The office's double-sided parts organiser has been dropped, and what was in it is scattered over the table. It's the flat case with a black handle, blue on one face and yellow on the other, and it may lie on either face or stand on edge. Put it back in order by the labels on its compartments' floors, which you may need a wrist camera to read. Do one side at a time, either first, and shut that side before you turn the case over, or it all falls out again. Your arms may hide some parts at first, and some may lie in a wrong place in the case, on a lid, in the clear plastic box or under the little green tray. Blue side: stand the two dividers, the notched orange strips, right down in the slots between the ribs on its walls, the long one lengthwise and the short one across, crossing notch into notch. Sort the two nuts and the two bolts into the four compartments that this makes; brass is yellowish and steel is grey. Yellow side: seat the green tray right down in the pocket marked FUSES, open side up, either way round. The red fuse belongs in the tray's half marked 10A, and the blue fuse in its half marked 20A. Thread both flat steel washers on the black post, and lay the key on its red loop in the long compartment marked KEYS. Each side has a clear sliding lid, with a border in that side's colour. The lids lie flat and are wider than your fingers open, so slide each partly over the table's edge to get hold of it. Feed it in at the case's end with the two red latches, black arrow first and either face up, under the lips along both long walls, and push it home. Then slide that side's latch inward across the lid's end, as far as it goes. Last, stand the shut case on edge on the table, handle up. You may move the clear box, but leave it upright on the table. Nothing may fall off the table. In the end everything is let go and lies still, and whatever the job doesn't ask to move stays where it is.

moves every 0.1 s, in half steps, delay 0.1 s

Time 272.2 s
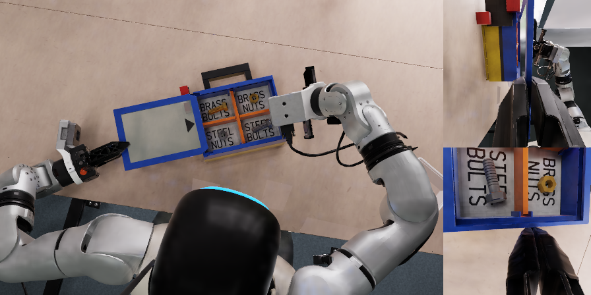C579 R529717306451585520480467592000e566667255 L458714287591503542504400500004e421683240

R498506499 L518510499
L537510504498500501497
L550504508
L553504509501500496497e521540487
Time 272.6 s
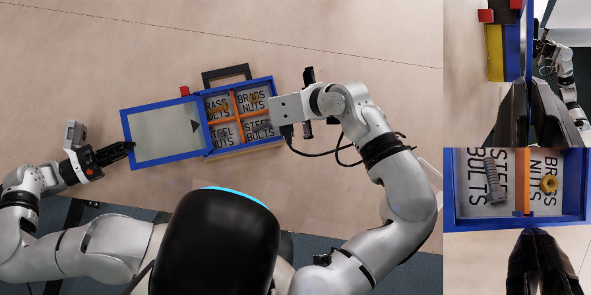C579 R529718306452585520480467592000e565667255 L462716288591504542504400501004e422685239

L553502509e526546488
L553502509
L535498504
L533498505499502498497
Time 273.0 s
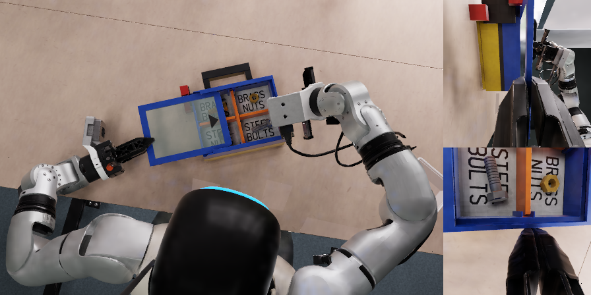C579 R529718306452586520480468592000e565667255 L470716289591503542503400501004e426691237

L533498505e522530496
L537500504e527534494
L527498500
L523498499
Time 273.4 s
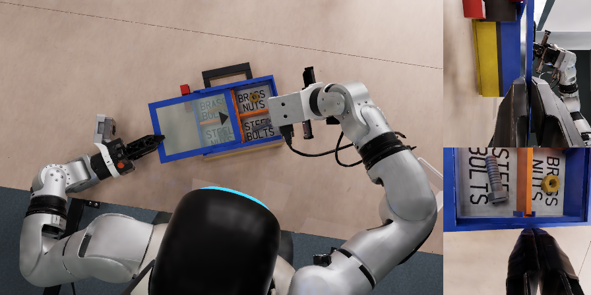C579 R529718306452586520480468592000e565667255 L474716291590502543501400501004e429695237

L523498501
L527498500
L529498500e525526499
R498498499 L531498499e529530498
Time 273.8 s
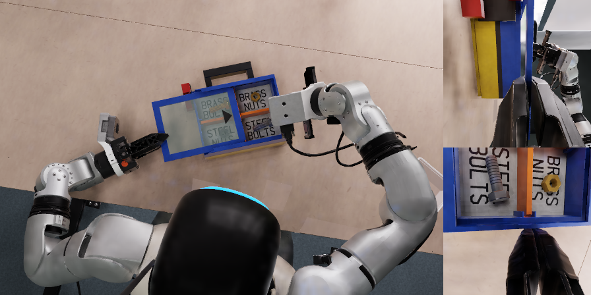C579 R530719306453586520481468593000e565667255 L476716291590502543502400501004e430697236

R496498499 L529498498
R496498499 L518498497
R496498499 L516498497
R496498499 L513498496
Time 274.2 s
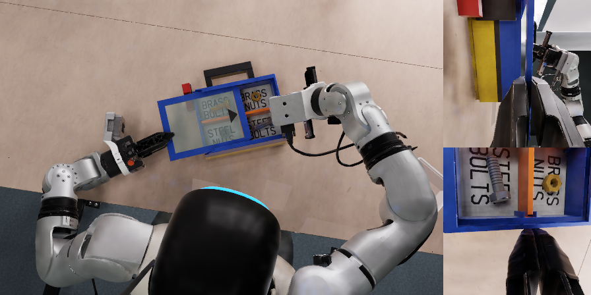C579 R530718306453586520480468593000e565667255 L478716292590502544502400501004e433700236

R496498499 L513498496
R496498499 L513498496
L513498496
L513498496
L509498495
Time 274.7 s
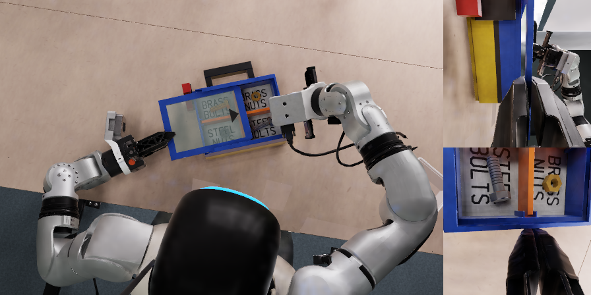C579 R530718306453586520480468593000e565667255 L479716292590502543502400501004e433700236

L509498495
L507498496
L507498496
L505498496
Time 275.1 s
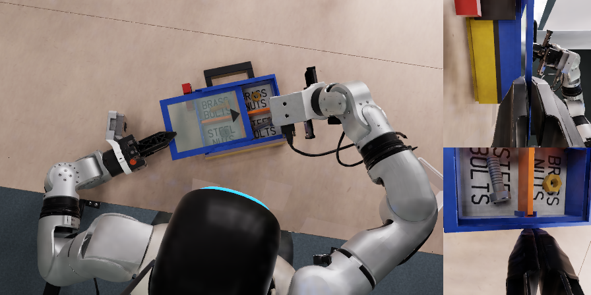C579 R530718306453586520480468593000e565667255 L480716292590502543502400501004e434700236

L503498497
L503498497
hold
L501498498501500498517
L499500498501500498517
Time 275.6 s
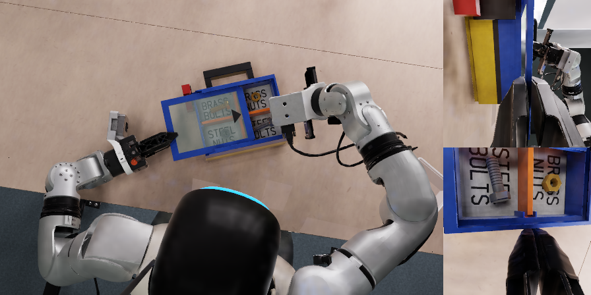C579 R530718306453586520480468593000e565667255 L480716291591502542502400501005e434700236

L497498503501498498513
R507502504 L492508507
R511502503 L492508507
R509502503 L493506504
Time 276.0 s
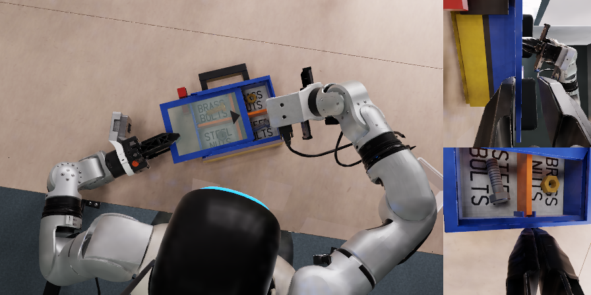C579 R528718306451585519479467592000e565668255 L481715291591499540499400500019e434701236

R509502503 L494504502
R509502503 L496504501
R509502503 L498504501
R507502502 L481504491
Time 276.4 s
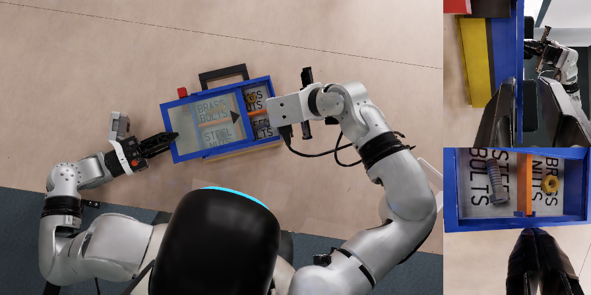C579 R528718306451585519479467592000e565668255 L481715291591500541500400501019e434700236

R506502500 L466504485
R504502501 L461502482
L473502487
L482500501501508502500
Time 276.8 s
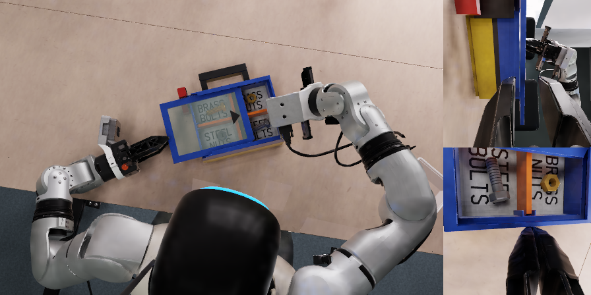C579 R528718306451585519479468592000e565668255 L476716289591501542501400500019e432698236

L486502510501516504500e493496538
L488504514500518506500e491494547
L490508507497516505500
L492508502497510503500
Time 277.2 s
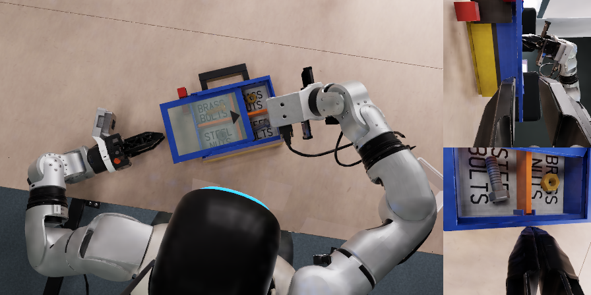C579 R528718306451585519479467592000e565668255 L473716291594502534503400498019e430697241

L497506505496514499500
L500504508494518495500
L499506511494524494500
L499510504493516496500
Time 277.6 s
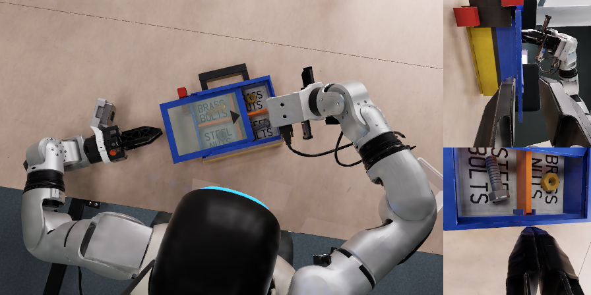C579 R528718306451585519479467592000e565667255 L473715293597501526501400498019e429695248

L497512497494508500500
L499508496
hold
hold
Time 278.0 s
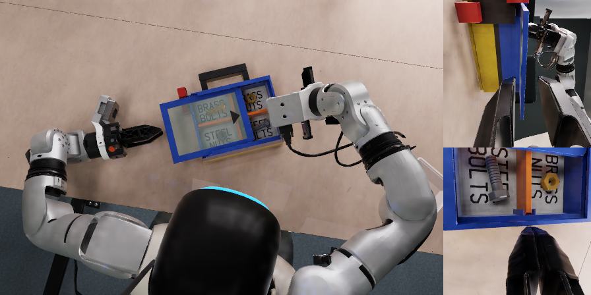C579 R528718306451585519479467592000e565667255 L472717293598500521500400501019e429694252

hold
hold
L497500497500500500481
L493500492500500500481
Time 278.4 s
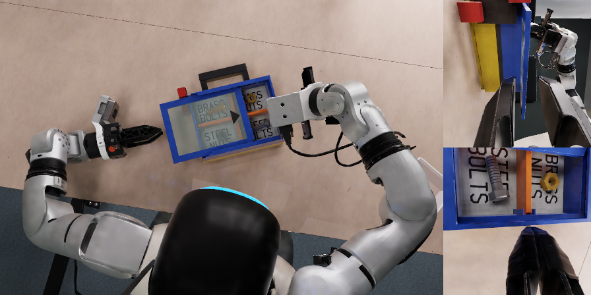C579 R528718306451585519479467592000e565667255 L472717293598500520500400501014e429694252

L493500492500500500491
L496498495
L516498504
L534498509
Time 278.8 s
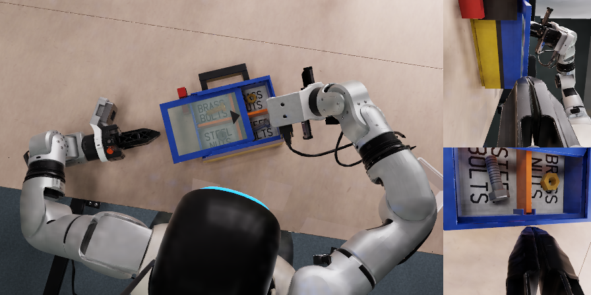C579 R528718306451585519479467592000e565667255 L472717292598501520501400502000e429694251

L550494512
L552492513
L534492509
L530492508
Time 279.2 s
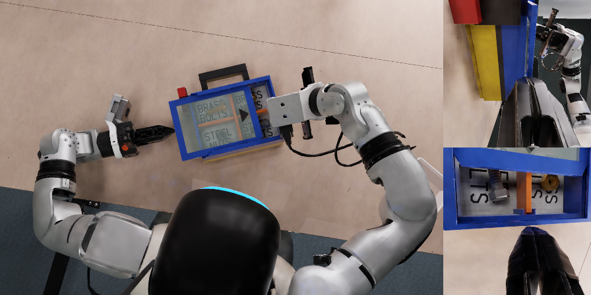C579 R528718306451585519479467592000e565667255 L479718294598502521501400501000e432698252

L529492506e506504505
L535492506e508506506
L524492503
L522494504
